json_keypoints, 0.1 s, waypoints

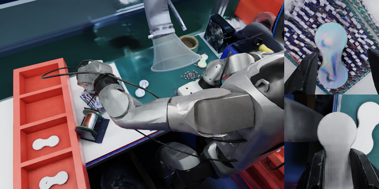R 135 63 67, -6 49 -87, 100 10 -1, 22. L 335 295 42, 29 -14 -95, -39 -92 2, 45. Camera -83 324 642, 49 -23 -84, -43 -91 0
{"right": {"points": [142.0, 3.2, 170.7, 114.1, 60.5, 67.0, 155.5, 64.6, 66.4]}, "left": {"points": [300.4, 312.0, 155.2, 322.6, 264.9, 42.2, 347.9, 325.2, 41.0]}}

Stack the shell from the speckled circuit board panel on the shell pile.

{"right": {"points": [139.6, 7.6, 169.6, 121.6, 65.5, 65.6, 141.5, 67.7, 65.3]}, "left": {"points": [302.4, 313.2, 156.6, 325.0, 266.8, 43.3, 350.2, 328.0, 42.7]}}
